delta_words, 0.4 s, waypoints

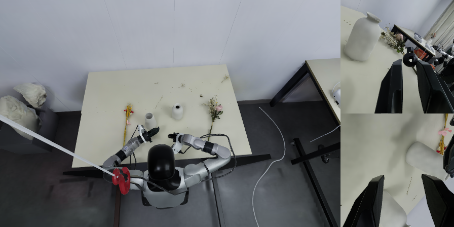R 5 1020 363, -55 75 36, -73 -65 22, 39. L -84 1009 411, 84 -7 53, 42 -54 -73, 14. Camera 1160, 0 89 46, 100 0 0

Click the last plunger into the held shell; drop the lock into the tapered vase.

R right 39 down 1 near 1 tipnear 30 cw 24 tipleft 3 open 2 L left 46 up 29 away 67 tipnear 1 cw 5 tipleft 25 close 14
